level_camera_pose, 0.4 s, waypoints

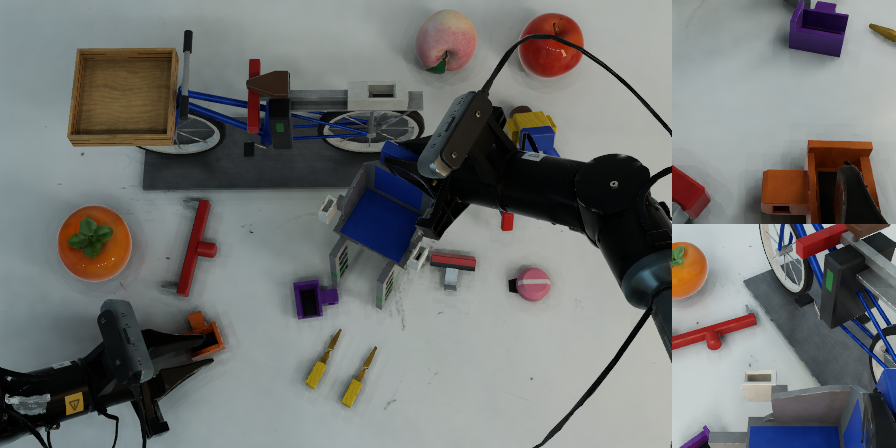R 67 753 344, -74 53 42, 50 2 86, 14. L -153 908 178, 81 47 35, 39 0 -92, 20. Camera 934, 0 94 34, 100 0 0
R517688336426553542550502586014 L462727295581547535539500408020

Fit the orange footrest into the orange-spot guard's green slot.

R518690339428553544553500585000 L463729296581548535539500408019
